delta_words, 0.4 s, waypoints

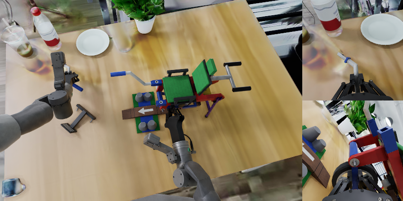R 73 803 353, -17 0 98, 49 -87 9, 11. L -337 824 514, -19 54 82, 98 6 19, 9. Camera 878, 0 90 43, 100 0 0

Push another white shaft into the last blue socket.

R right 0 tipaway 0 close 11 L up 6 tipaway 0 close 9
